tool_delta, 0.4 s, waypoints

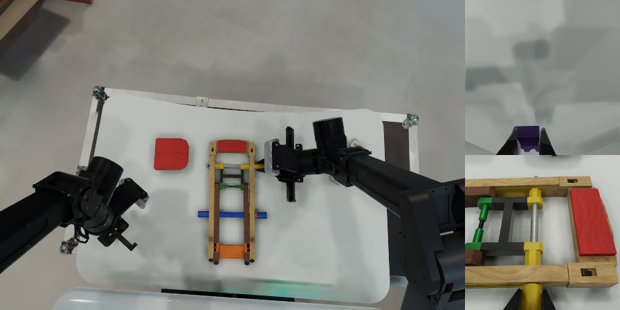R 71 743 139, -83 56 2, 3 0 100, 14. L -270 719 -9, -9 97 -22, 78 -7 -63, 14. Camera 759, 0 98 22, 100 0 0

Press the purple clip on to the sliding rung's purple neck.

R500500500500500500486 L607531458479568549486
